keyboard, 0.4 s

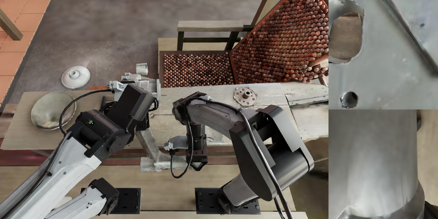R 108 658 132, 11 88 -46, 10 46 88, 56. L -113 501 247, -10 77 63, 99 5 10, 71. Camera 696, -1 89 46, 100 1 0

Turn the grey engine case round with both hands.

R> d33 w39 q8 l1 x42 L> d19 f1 w5 i1 q8 x42
